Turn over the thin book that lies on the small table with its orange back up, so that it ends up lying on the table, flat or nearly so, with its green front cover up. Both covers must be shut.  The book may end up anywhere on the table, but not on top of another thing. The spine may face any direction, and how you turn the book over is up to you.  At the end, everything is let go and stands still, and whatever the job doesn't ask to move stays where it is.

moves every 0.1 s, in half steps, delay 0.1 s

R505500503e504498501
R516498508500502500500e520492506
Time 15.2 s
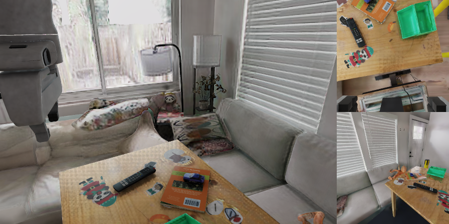C521 R444543341500600499529499404077e334456307

R535496518500506500500e542484511
R561496531500510500500e572474520
R585502548500514502500e608466532
R609512563499518504500e642462543
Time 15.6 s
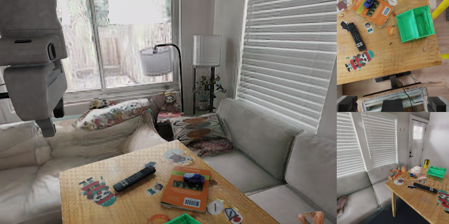C521 R447541342502600499527499404077e337455308

R629524578499522504500e671464554
R647540591499524506500e694472565
R660558602499526506500e711488576
R668578611499528506500e723506585
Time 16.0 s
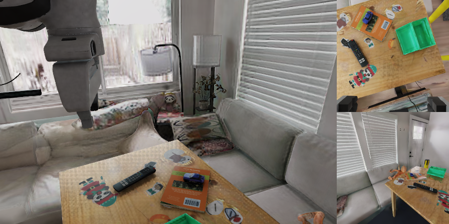C521 R463541351503600500517499402077e355451313

R672600618499528506500e727530592
R669620623499530506500e727552599
R663640624499530506500e719576601
R652654622499530506500e704596600
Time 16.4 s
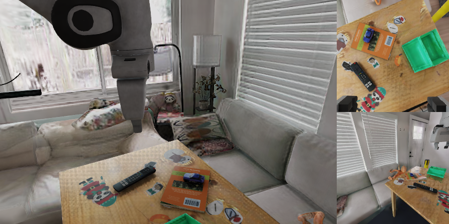C521 R485553366502600500504499400077e383453324

R639666617501528504500e687612598
R623670611501528504500e668624592
R606670602501526504500e645630585
R589662592500524502500e623630576
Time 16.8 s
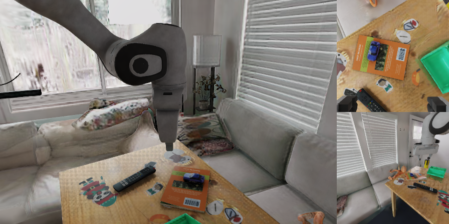C521 R502574381501600499492499400077e407466337

R575648581502522501500e600624565
R559630568502520500500e578612554
R545604553502516500500e559594542
R534574539502512500500e540570530
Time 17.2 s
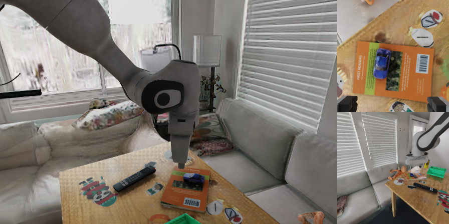C521 R510593390500600499483499401077e420480345

R525544527502508500500e525546519
R517522519502506500500
R511512514
R507508511
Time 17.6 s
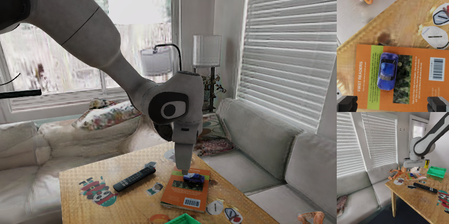C521 R514601394500600499480499402077e424487348

R504510509
R504512507
R502512508
R501510506
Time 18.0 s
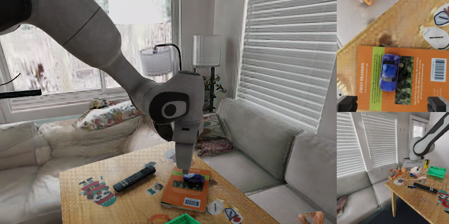C521 R514601395500600500479500402077e425488348

R503506503
R502500500
hold
R500496498
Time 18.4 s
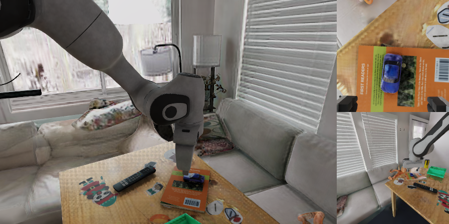C521 R514603396500600500478500402077e425489348

R499498496
R499498496
R499498496
R499498496
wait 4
R510518498500508500495
R520532497500514500495
R528544497500518500495
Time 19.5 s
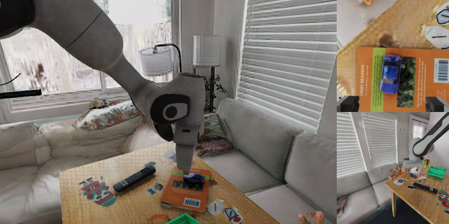C521 R515603395500600500476500403071e426489349

R527542500500514500495
R523544503500510500495
R518540506500506500495
R514536507500504498495
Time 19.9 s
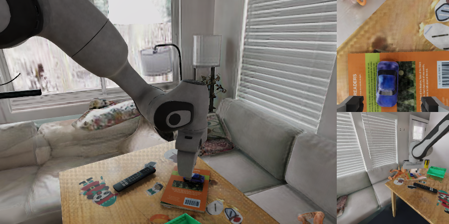C521 R517608394499600500470499405062e428493349

R514534507501502498495
R512530507
R514528507501502498495
R514528507
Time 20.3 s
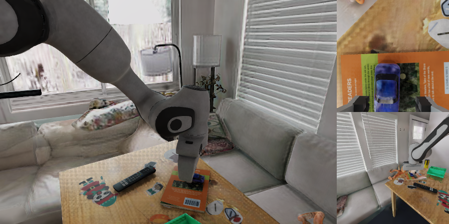C521 R517612394499600499470499405052e429496350

R514528505
R512524505501502498495
R512518505501502496495
R512512505501502496495
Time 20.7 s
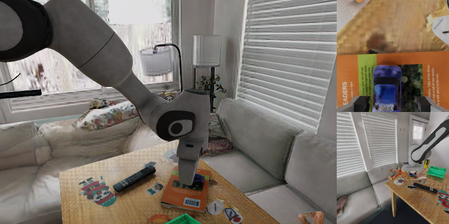C521 R518614394498600499469499405047e430498350

R512510505501502496495
R510508506501502498495
R510508506501502498495
R507510504501502498495
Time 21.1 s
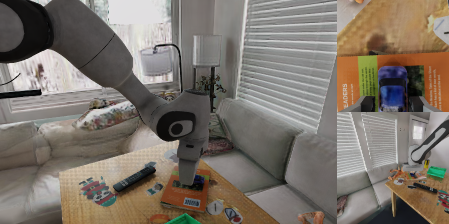C521 R518614394499600499469499405037e430498350

R505508503501500498495
R502506501500500498495
R500506500500500500495
R500506500500500500495
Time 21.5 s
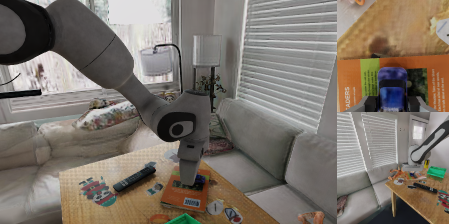C521 R519615395500600500468500405031e430499351

R498506500500500500508
R498506500
R498506499
R498506499
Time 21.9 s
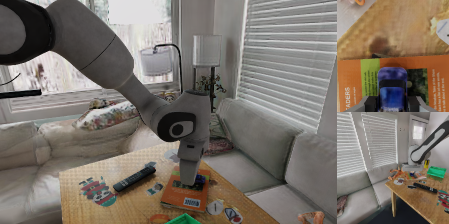C521 R519615395500600500468500405031e430499351

R498506499
R498506499
R498506499
R498506499
R498506499
R498506499
R498506499
R498506499
R498506499
R510478479500486500500
R519450459500472500500
R532444435500456500500
R540442415500446500500
R540446406499442502500
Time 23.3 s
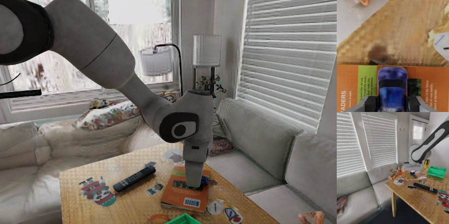C521 R522613390501600500479500402031e431499348

R534454410499440504500
R531460415499438504500
R530462419499436506500
R531466421499436506500
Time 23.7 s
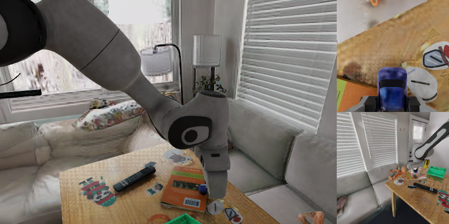C521 R529611377502600500506499400031e434498341

R533468420501436504500
R537474420501436504500
R538480419501436504500
R539488421501436504500
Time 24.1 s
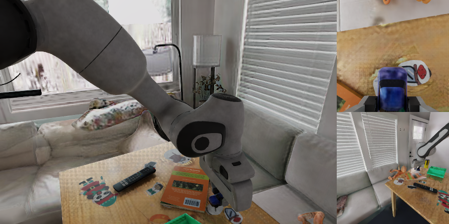C521 R535610364502600500534499406031e436499334

R536492428501440504500
R530490446501452504500
R522498462501462504500
R517504475499470504500
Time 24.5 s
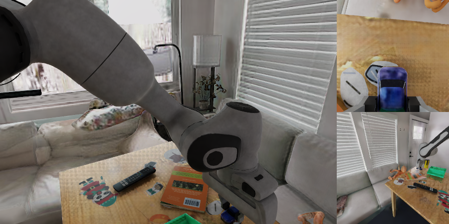C521 R539612354501600500555499417031e439502328

R512506483499476504500
R511506485500478502500
R511500485500482502500
R511494485500484502500
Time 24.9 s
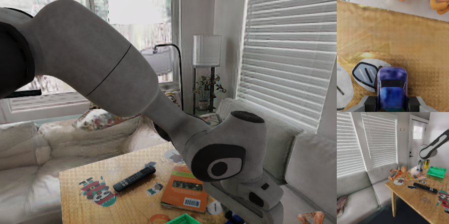C521 R541616351501600500563499422031e440506327

R510496483500484502500
R508500482500484502500
R508506480501486504500
R505506478499488504500
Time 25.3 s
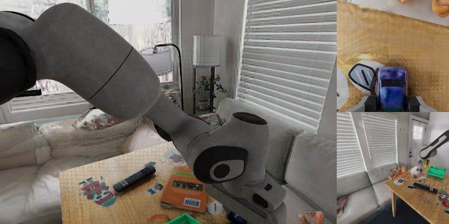C521 R542616351501600500565499424031e441507326

R503506479499490504524
R499506480499490504524
R498502484499490504515
R504488489500492502500
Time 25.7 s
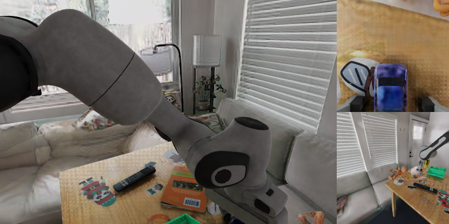C521 R542619350501600500567500426057e441509325

R504484491500492502500
R502486491500494502500
R501486496
R500488500
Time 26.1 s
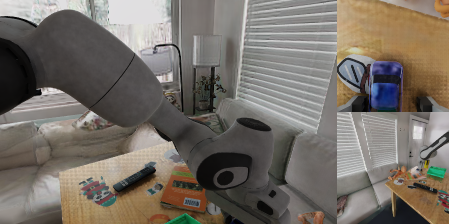C521 R543618348500600500569500427054e442509324

R497492505
R497494505
R497496503
R496498499
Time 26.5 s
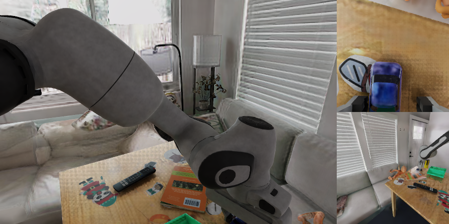C521 R543617348500600500570500428054e442509324

R498498499
R498498499
R498498499
R498498499
R498498499
R498498499
R498498499
R498498499
hold
hold
R496500499
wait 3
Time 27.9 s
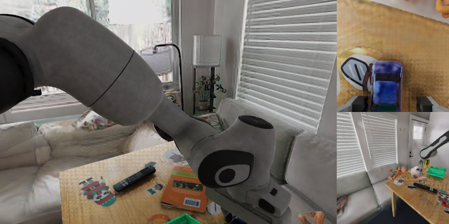C521 R543617348499600500570501428054e442508324

R497458503500498498500
R491416504500496498500
R462420515500484500508
R434438524500472500508
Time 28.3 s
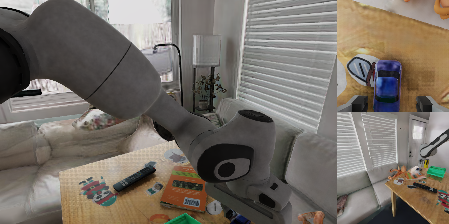C521 R543612349500600500570499429055e440505324

R420468527500468502500
R409494532502464501506
R405506533504460499506
R416508528504464499500
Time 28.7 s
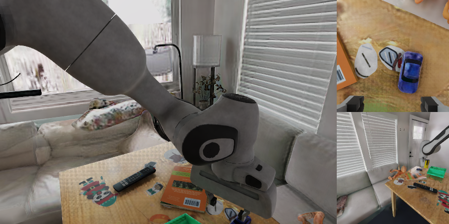C521 R534606351499600498578500437063e436495324

R414506528504462499507
R416504528505462497507
R422502528505462497500
R445500521505472497500
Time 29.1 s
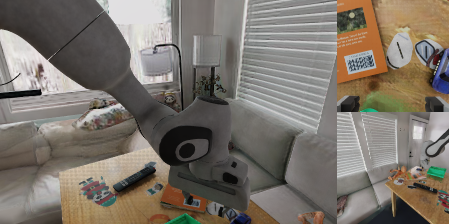C521 R520608356498600498589500454073e432488324

R459506516505478497505
R470512513505482497505
R475518514505482497500
R479518515507484496500
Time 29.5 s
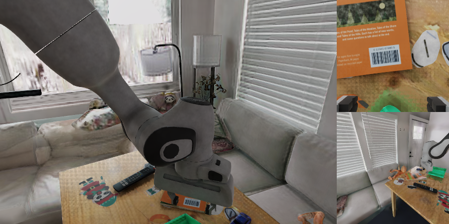C521 R513610358499600497593500463077e430484324

R485516516507486496500
R489512515507488496500
R493510514505488497500
R493508516505488497500
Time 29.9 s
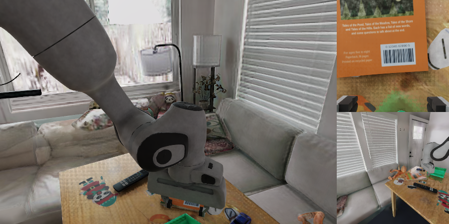C521 R509613359499600497595500468077e430484324

R493508516505488497500
R495508515506490499500
R501504514506492499500
R505502513505494497500
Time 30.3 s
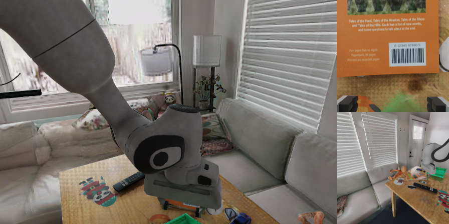C521 R507614359498600497596501471077e430484325

R509500512507496496500
R509500512507496496500
R509500512505496497500
R509500510505496497500
